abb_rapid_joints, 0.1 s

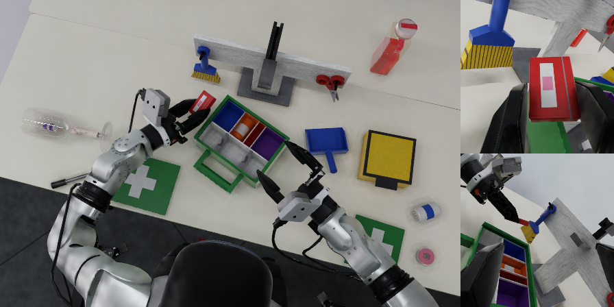R joints -31 -71 43 -30 22 -13 -3, 276 -33 181, 55 84 0, 65 -42 63, 72. L joints -24 51 -14 1 -71 20 -15, 366 136 101, 77 -60 -20, -48 -76 44, 36. Camera 74 -2 940, 25 6 -97, 24 -97 0
T_ROB_R: MoveAbsJ [-30.5,-71.3,43.1,-29.5,22.3,-12.7,-2.9], vmax, fine, tool0;
T_ROB_R: g_MoveTo 72.0;
T_ROB_L: MoveAbsJ [-24.0,50.9,-14.2,0.8,-71.1,19.9,-15.1], vmax, fine, tool0;
T_ROB_L: g_MoveTo 35.7;

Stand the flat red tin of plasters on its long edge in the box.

T_ROB_R: MoveAbsJ [-29.2,-70.1,41.8,-30.0,21.9,-12.5,-1.0], vmax, fine, tool0;
T_ROB_R: g_MoveTo 71.7;
T_ROB_L: MoveAbsJ [-22.1,46.2,-13.2,-3.8,-76.8,17.9,-23.7], vmax, fine, tool0;
T_ROB_L: g_MoveTo 0.0;
